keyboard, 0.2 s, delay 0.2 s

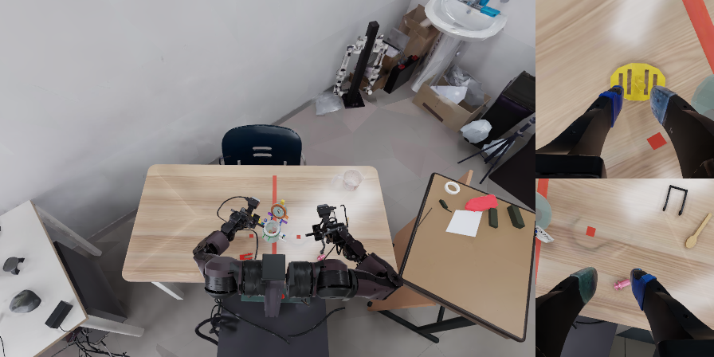R 219 1154 450, -9 91 41, 97 0 23, 30. L -67 1294 564, 25 87 43, 87 0 -49, 25. Camera 1337, 0 86 51, 100 0 0

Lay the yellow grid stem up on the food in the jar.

R> x1 L> a1 x25
